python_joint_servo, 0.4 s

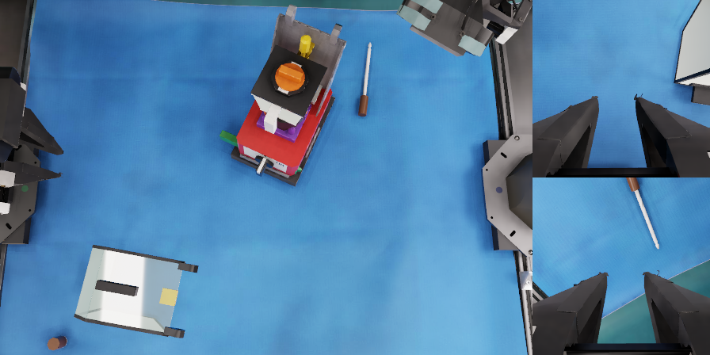R joints -36 -13 14 4 84 -97, 176 -214 244, -1 8 -100, 51 86 7, 24. L joints -7 -51 48 1 61 -6, -8 262 226, 0 -50 -87, -100 -2 1, 24. Camera -153 3 790, 22 -1 -97, 1 -100 1
right.servo_j([-0.634, -0.218, 0.247, 0.078, 1.470, -1.699])
right.gripper.move(0.024)
left.servo_j([-0.128, -0.886, 0.836, 0.025, 1.060, -0.112])
left.gripper.move(0.024)

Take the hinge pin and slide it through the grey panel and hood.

right.servo_j([-0.642, -0.109, 0.342, 0.091, 1.294, -1.836])
left.gripper.move(0.025)
